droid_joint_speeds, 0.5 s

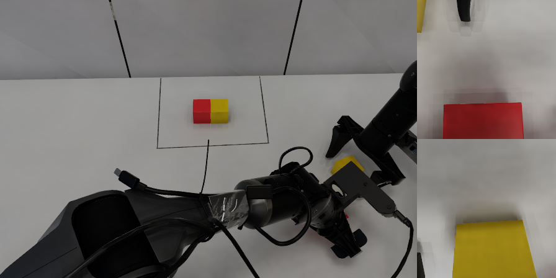R joints -5 132 -89 21 67 52, 386 -272 20, -18 36 -92, -93 -36 4, 96. L joints -60 142 -109 -1 30 4, 287 -217 23, 23 -47 -85, -89 -45 1, 96. Camera 7 5 623, 62 0 -79, -1 -100 -1

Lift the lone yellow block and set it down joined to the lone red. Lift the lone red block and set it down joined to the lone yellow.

[0.01, -0.01, 0.01, -0.01, -0.01, 0.01, 0.44, 0.00, 0.00, 0.00, -0.01, 0.01, 0.00, 0.43]
